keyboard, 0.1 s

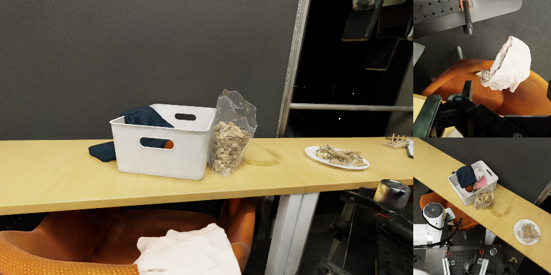R 171 -25 234, -21 97 -10, -77 -23 -59, 88. Camera 292, 2 31 95, 100 -6 0

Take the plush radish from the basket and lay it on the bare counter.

> a10 f4 w16 k1 e5 j1
